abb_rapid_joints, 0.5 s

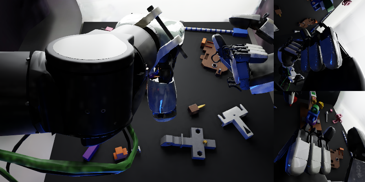R joints -36 -57 78 -94 49 -142, 478 -134 159, 91 41 -9, 35 -62 71, 26, tips 40 98 67, 43 46 72, 23 74 4, 38 72 -9, 49 71 -26. L joints 11 -69 34 77 60 -27, 357 -1 142, -15 -57 -81, 98 -20 -4, 75, tips 30 -123 77, 31 -22 80, 17 -76 7, 31 -76 -4, 42 -80 -24. Camera 138 46 463, 56 0 -83, -4 -100 -3
T_ROB_R: MoveAbsJ [-35.8,-56.6,77.5,-94.1,48.9,-142.5], vmax, fine, tool0;
T_ROB_R: g_MoveTo 25.7;
T_ROB_R: Set_thumb [40.2,97.6,67.1];
T_ROB_R: Set_index [42.9,46.4,72.1];
T_ROB_R: Set_middle [23.0,74.3,4.5];
T_ROB_R: Set_ring [38.0,71.8,-9.5];
T_ROB_R: Set_little [49.4,70.5,-26.0];
T_ROB_L: MoveAbsJ [11.2,-69.2,33.9,77.2,60.4,-26.8], vmax, fine, tool0;
T_ROB_L: g_MoveTo 74.9;
T_ROB_L: Set_thumb [29.6,-122.8,77.2];
T_ROB_L: Set_index [31.3,-22.0,80.3];
T_ROB_L: Set_middle [17.2,-76.4,7.4];
T_ROB_L: Set_ring [31.0,-75.6,-3.8];
T_ROB_L: Set_little [42.3,-79.5,-24.2];

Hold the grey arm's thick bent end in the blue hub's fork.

T_ROB_R: g_MoveTo 31.2;
T_ROB_R: Set_index [42.9,46.6,72.1];
T_ROB_L: MoveAbsJ [27.1,-77.4,33.2,95.3,69.8,-45.2], vmax, fine, tool0;
T_ROB_L: g_MoveTo 81.2;
T_ROB_L: Set_thumb [29.7,-122.5,77.2];
T_ROB_L: Set_index [31.3,-22.3,80.3];
